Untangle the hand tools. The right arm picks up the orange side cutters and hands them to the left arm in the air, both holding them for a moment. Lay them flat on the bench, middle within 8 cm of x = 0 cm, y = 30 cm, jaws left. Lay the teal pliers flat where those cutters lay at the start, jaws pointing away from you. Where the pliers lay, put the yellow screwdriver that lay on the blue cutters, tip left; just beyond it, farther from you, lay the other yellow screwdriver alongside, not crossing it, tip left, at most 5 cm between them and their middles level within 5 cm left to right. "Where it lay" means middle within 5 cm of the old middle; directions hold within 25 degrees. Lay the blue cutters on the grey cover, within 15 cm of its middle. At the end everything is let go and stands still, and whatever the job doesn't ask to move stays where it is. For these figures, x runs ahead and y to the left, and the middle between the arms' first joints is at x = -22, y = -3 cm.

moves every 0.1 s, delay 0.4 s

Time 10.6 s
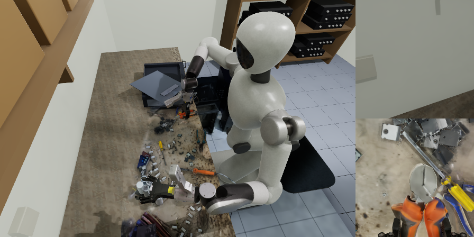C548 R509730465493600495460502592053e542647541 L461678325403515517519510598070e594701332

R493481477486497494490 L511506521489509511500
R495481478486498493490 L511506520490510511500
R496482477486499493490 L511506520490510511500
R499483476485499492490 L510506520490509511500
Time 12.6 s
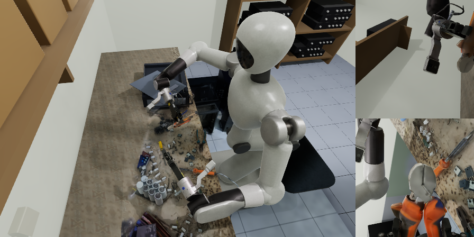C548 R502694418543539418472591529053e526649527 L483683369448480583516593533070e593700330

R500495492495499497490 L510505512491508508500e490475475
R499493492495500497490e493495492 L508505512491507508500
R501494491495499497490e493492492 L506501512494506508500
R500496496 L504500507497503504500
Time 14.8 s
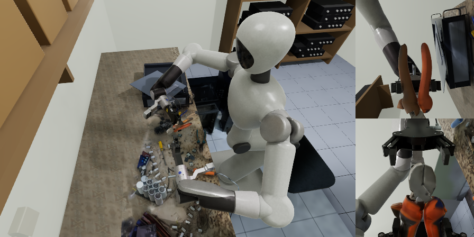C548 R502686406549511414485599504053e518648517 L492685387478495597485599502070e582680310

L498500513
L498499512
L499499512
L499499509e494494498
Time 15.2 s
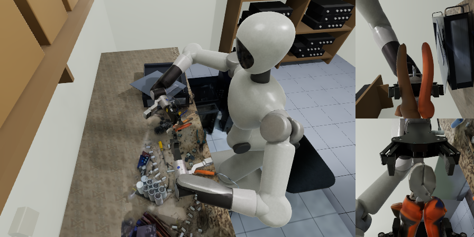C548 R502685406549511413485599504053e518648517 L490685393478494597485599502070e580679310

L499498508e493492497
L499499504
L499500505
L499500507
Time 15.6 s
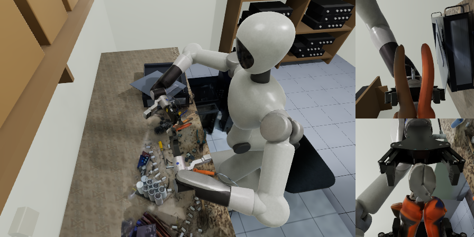C548 R502685406549511413485599504053e518648517 L490685397478495597485599502070e578679311

L499500507
L500499504501500500460e496495498
L500499501501500500460e497495498
L500500500499501500460
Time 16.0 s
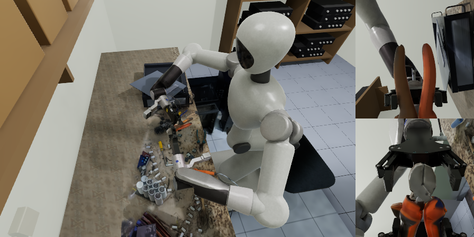C548 R502685406549511413485599504053e518648517 L489684400478495597485599502070e576677310

L500500500500500500462
L500500500500500500469
L500500500500500500469
L500500500500500500470
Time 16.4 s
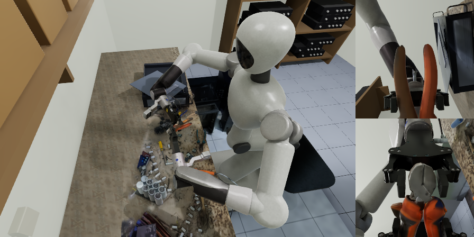C548 R502685406549510413485599504053e518648517 L489684401478494597485599503035e575676310

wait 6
R500500500499500500518
R500500500499500500518
R500500500500500500515
hold
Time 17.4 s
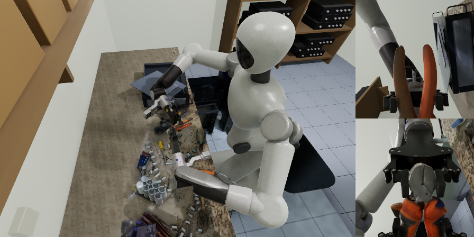C548 R502685406549510413485599504053e518648516 L489684401478494597485599502031e575676310

hold
hold
hold
hold
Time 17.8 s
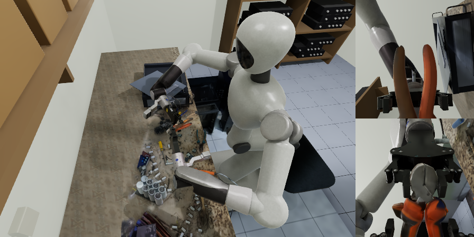C548 R502685406549510413485599503069e518648517 L489684401478494597485599502031e575676310

hold
R498500504 L502500496
R496499508 L505501492
R495502512501500502500 L511504486499499498490
R495503514502499503500 L515506482498498495490
R499507513504497506500e499486501 L518510477496495491490
R502510511506496509500e499483500 L519512475495494489490
R508512507508494511495 L521515476494493487490
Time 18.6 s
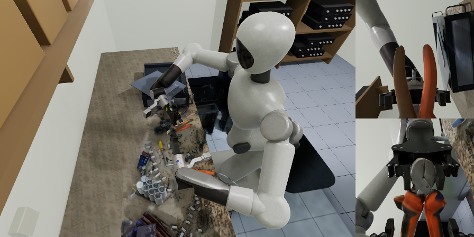C548 R501685408549510414485599503069e518647517 L490685399477495597486599502031e577674308

R511513503508494512495 L521516477493492485490
R513514502508494512495 L522517478493492484490
R513514502508494512500 L521517478493491484490
R513515502508493512500e499483498 L521517478493492484490
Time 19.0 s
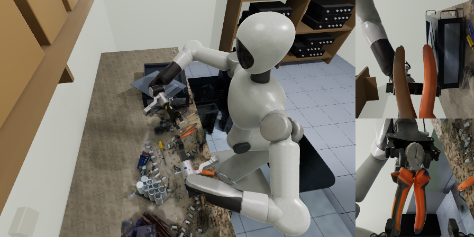C548 R502689413552521417475596509068e519643518 L496688389470503595499600497031e588667302

R513515502508493512500e499482497 L522516478493492484490
R513515502509493513500 L521516477493491485490
R513514502508493513500 L521516478493492485490
R513514502508493512494 L521516478493492484490
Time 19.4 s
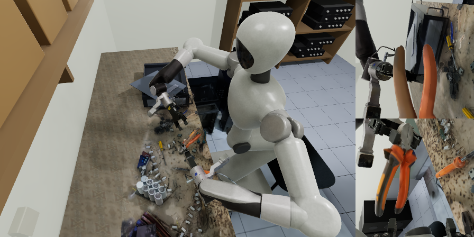C548 R506695413554537424460590516063e519640518 L503693381460517590520598490031e598655296

R514514502508494512494 L521515478494492484490
R514514502508493512494 L522516478494492484490
R514513502508493511500e498483492 L521516478493491484490
R514515502508493512500e497482490 L521515478493491484490
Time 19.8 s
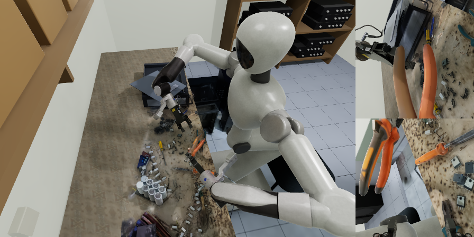C548 R511701414552556435443579522063e518634517 L511700372455535582543589485031e606641295

R513514502508493513500 L521515478493492485490
R514514502508493512500 L521515477493492485490
R514514501508493512500 L521515478494492484490
R514514502508493511494 L520514478494492484490
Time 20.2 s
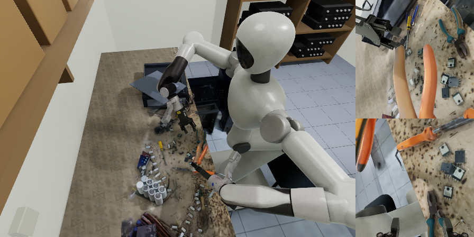C548 R517708415547571447429565525056e518630515 L518706362455552572564575485031e612630296

R515514502508493511494 L520514478493491485490
R515515502508493512494e494484478 L520514478493491485490
R515514501508493512500e494482474 L521514479494492485490
R513514502509493512500 L520513478494492485490
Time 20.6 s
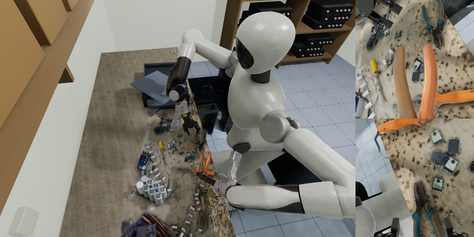C548 R522715416535586462414546524055e516625511 L528713352462570560583554489031e615621299

R514515502509492512500 L520514477494492484490
R515515502509492512500 L519514477493492485490
R515515502508493511500 L518514478493491485490
R513513502507493510500 L518515479495492486490
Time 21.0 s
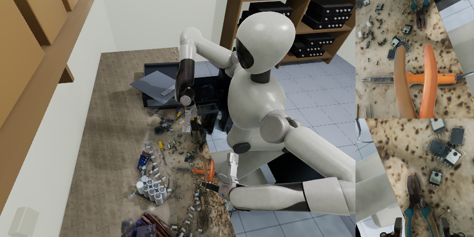C548 R527721417522594475406527521048e514620502 L536719342472583548594534497031e616617300

R511511502507494509500 L517517480496493488490
R508507501504496506500 L515519482497495491490
R505504501502497503500 L511518486498498495490
R502503501 L510516488499499496490
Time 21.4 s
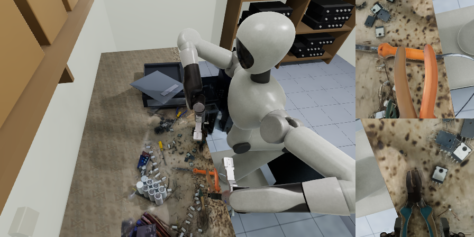C548 R532727418507599488401509514048e512616489 L544725333486592537599512508031e615616300

R501502500 L508514491
L506512493
L505510495
L504508496
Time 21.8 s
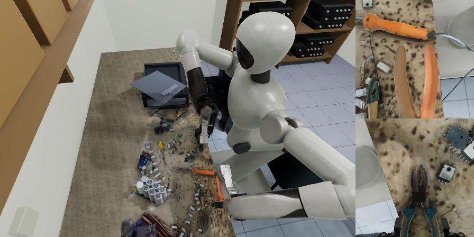C548 R535730419500600494400501509048e512615481 L548731326493594533599502513031e614619299

L504507497
L503505498
L503506498
L503507497
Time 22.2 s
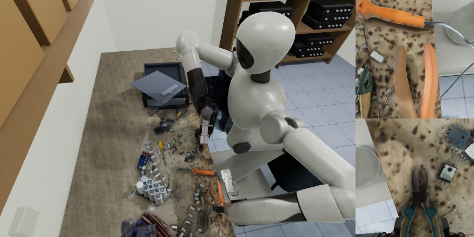C548 R535730419500600494400500509048e511615481 L550735323495594532599500514031e613621298

L504506497
Re498505501 L503503499
Re498505501 L502502500
hold
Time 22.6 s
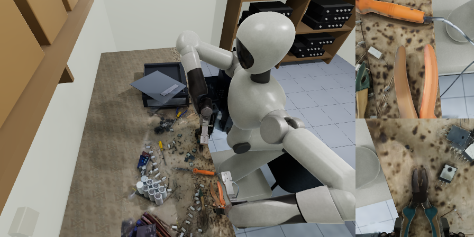C548 R535730419500600494400500509048e511616481 L551738322495594532599500514031e612622298

hold
hold
hold
hold
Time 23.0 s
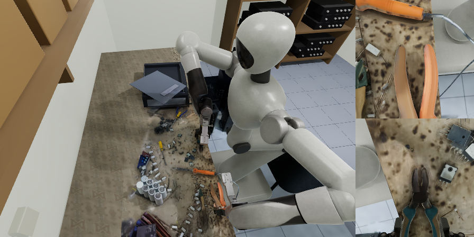C548 R535731419500600494400500509048e511616481 L552738321495594532599500514031e612622297

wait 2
L500503500
L500506500
L500505500
L500505500
L500505500
L500506500
L500506500
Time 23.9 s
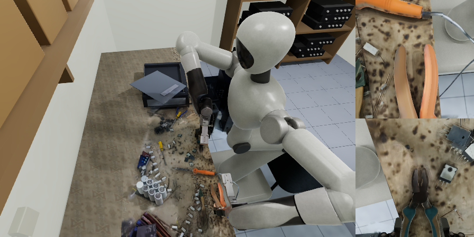C548 R535730419500600494400500509048e511616481 L552740321495594533599500514031e612623297

L500506500
L500500500
L500500500
hold
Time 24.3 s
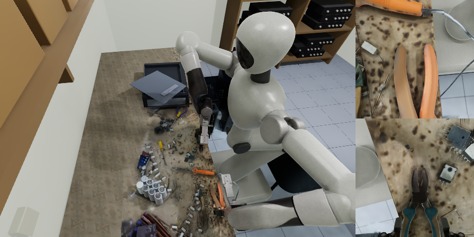C548 R535730419500600494400500509048e511616481 L552742321495594533599500514031e611625297

hold
hold
R500505496499500501483 L500500500500500500519
R500510493497499501483 L500500500500500500519
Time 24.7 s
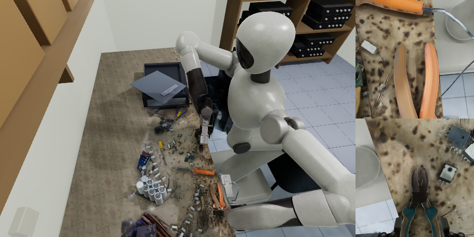C548 R535730419500600494400500509048e511617481 L552743321495594533599500514031e611626297

R501518490495499500489 L500500500500500500516
R501525489495499499500
R503524494497500499500
R504520498e495524501
R502513500e497519503 L500497498
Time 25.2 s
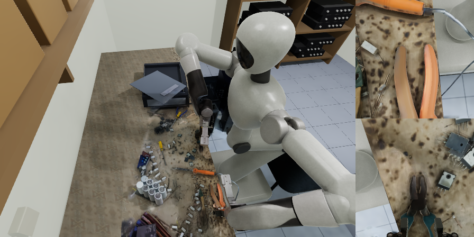C548 R534733416498599490400499508033e510619480 L551743321495594533599500514047e611626297

R503508500 L500493497
R501503500499500500469 L500485495
R501501500499500500469 L500479495
R501501501500500500476 L498473492501500501500
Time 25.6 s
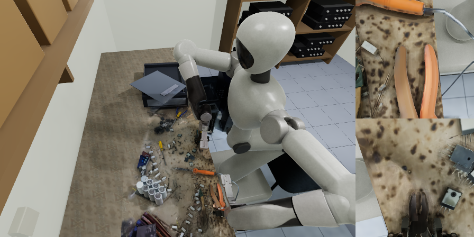C548 R534741414498599486400499508032e508627480 L551743321495594533599500514048e611625297

R501501501501500500477 L496469490503500501500
R501501501501500500478 L493468488504500501500
R501501501500500499478e499505504 L492471488504500501500
Re499506505 L494482492
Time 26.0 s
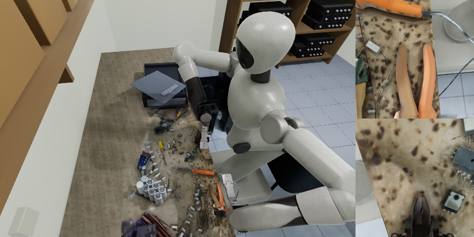C548 R534743413498599485400499508024e508630481 L552738320496594533599500514048e612622298

R501496501 L494485493502500501500
R501493501 L495483494504500501500
R500493499 L495486494
R499490499 L497492496
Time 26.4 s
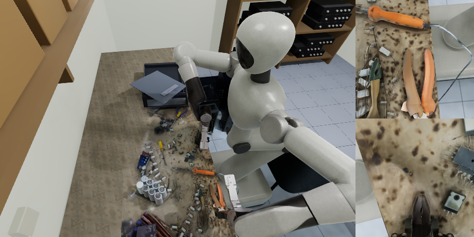C548 R534743413498599486400499508024e508630481 L550726316495592539599499514048e615616300

R500488499 L498494498
R499488498 L498495498501500501500
R499490499 L498496499
R499492499 L499497499
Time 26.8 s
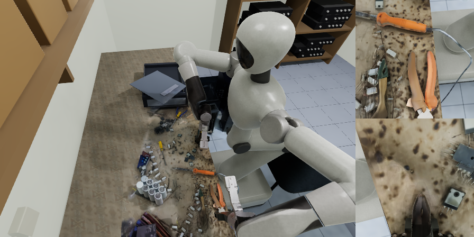C548 R535741414499599486400500508024e508630482 L549720314494591542599500514048e616615300

R499492499 L500498499
R499491499
R499491499
R500495499e500502504
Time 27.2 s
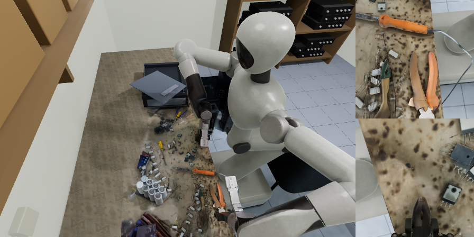C548 R535737414499599486400500508024e508627483 L548718313494590543599500514048e616615300

R500498499e499504503
hold
hold
hold
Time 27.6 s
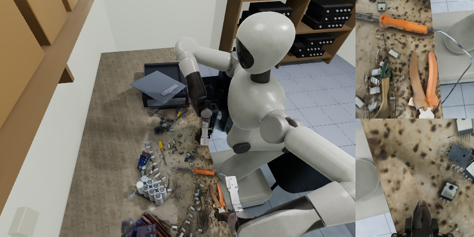C548 R535735414499599486400500508023e509625484 L548718313494590543599500514048e616615300

R499499502500501500490
R497499505500503500490
R493499512500508500490
R490499517500512500490
R487498523500515500490
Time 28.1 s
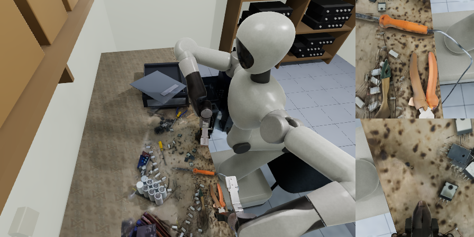C548 R535734414499599486400500508023e509626485 L548718313494590543599500514048e616615300

R485498526500517500490
R484498528500518500490
R485498528500518500490e510507536
R485499528500518500490e511510537
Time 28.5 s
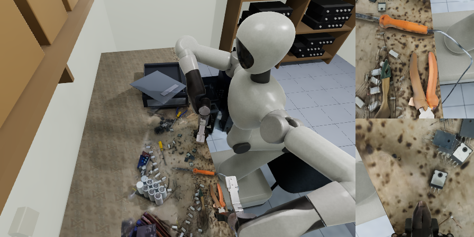C548 R532734419497599486402500521023e510625491 L548718313494590543599500514048e616615300

R486500527500519500490
R486500528500519500490
R486500528500518500490
R485501528500518500490e518513534
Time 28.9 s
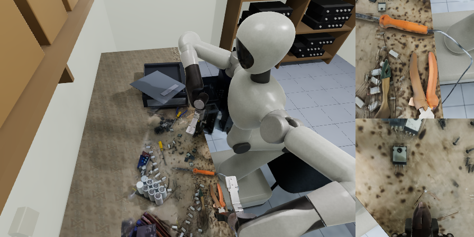C548 R525733430493599487411500545023e513626504 L548718313494590543599500514048e616615300

R485502528500518500490e520517533
R487503527500519499490
R486503527500519499490
R485503527500518500490
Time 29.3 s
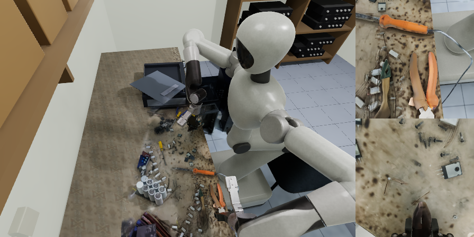C548 R519733441490599490425499567023e519628516 L548718313494590543599500514048e616615300

R486503525500516500490e520513522
R491503516500510500490e514513515
R495507511500508499490
R496509511500507500490
